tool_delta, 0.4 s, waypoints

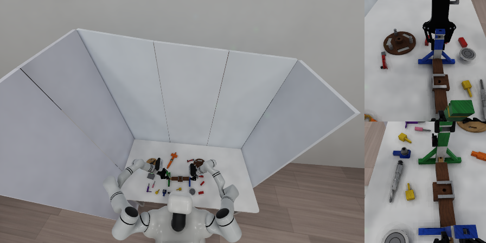R 57 1262 398, -39 92 1, 2 0 100, 24. L -150 1214 400, 58 81 0, -1 0 -100, 24. Camera 1334, -1 77 63, 100 2 0

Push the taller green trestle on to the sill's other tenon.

R501501501500497499476 L510500508500499499476
